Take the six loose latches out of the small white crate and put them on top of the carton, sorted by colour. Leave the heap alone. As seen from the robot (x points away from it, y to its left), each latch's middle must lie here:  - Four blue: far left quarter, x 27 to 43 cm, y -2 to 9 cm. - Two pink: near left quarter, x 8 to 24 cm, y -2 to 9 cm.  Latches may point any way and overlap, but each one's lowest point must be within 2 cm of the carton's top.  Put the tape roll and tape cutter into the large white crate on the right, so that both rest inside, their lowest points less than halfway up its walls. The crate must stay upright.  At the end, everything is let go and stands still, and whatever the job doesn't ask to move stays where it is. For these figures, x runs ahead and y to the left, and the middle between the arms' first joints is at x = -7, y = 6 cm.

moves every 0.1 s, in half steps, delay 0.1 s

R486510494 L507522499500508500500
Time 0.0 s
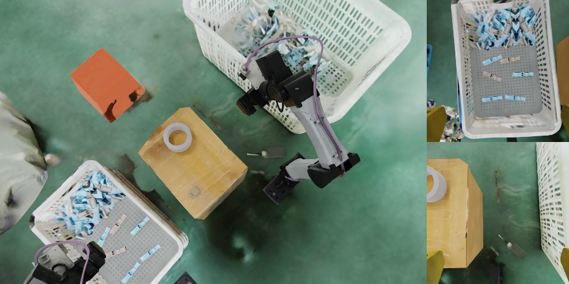C575 R530733355466589530570502572094 L407734228468589532571500570094

R469522488499500499500 L514544497499514499500
R441542479496500496490 L530588496499538499490
R420550474497502497490 L540610498500558500490
R403560474497506494487 L545626501501582501486
R394570476497510494492 L545626510504598504491
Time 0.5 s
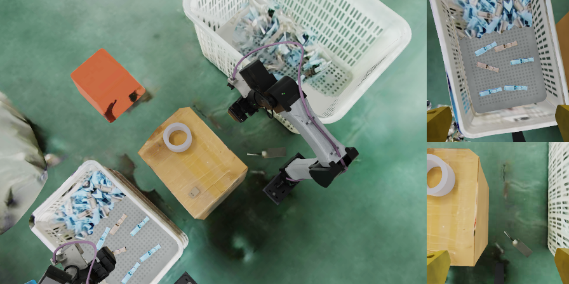C575 R521740349468592525566502575083 L413751225479592532581499558083

R389572479496512493488 L539620515507608507488
R389574479496514493492 L539616515508614509493
R386572479496514493489 L539614515508616509489
R385572475494514494492 L539618512507616507493
R383568473494512494490 L544626508506616506489
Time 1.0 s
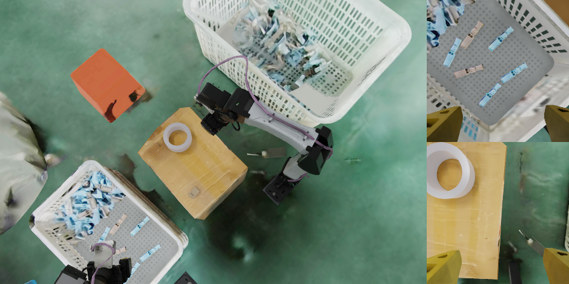C575 R500757341479596518566501575064 L422779224504594535600496500066

R380560473497512497493 L545628507507616507492
R380558473497510497500 L544638505507612507494
R382562472497508497500 L542646507508610509500
R390566475497508497500 L530654505508592509500
R397568476497508497500 L515658505508574512500
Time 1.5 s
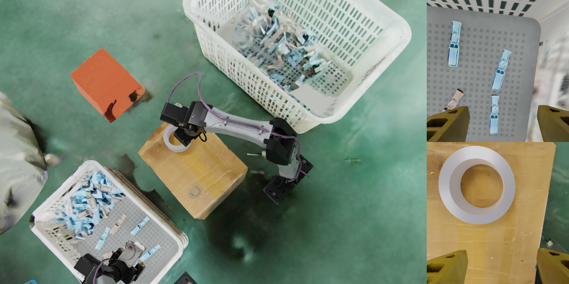C575 R477773333486598513568500574056 L432808222526594523579493439056

R414560480499506499500 L501648507510548513500
R424552484499506499500 L493636513510528513500
R442542489 L488608520511516512500
R451536492 L490588521510510510500
R465530492 L497562520510506507500
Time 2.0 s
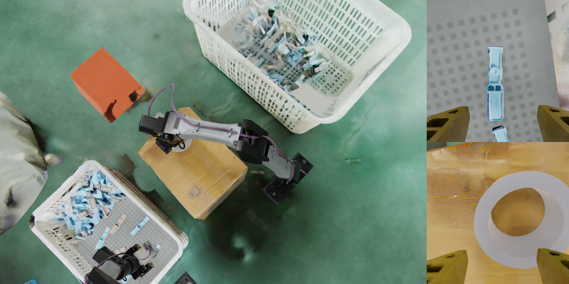C575 R462786330489599511569499572056 L434837222529594518561496421056

R469524494 L505548514506504503500
R473520495 L514532509
R475516497 L520526503
R480510497 L521514499499500493500
R484506498 L523508495497498491500
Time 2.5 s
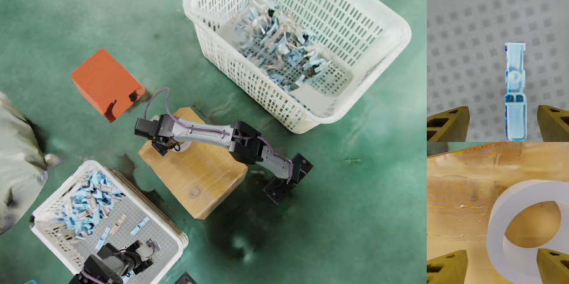C575 R458790329490599511570499572056 L432845225524595521559503419056

R489504497 L524504491496498490500
R490504498 L526504489496498487500
R490504498 L529504489496500487500
R490504498 L530502488496500487500
R493504498 L526500489496498487500
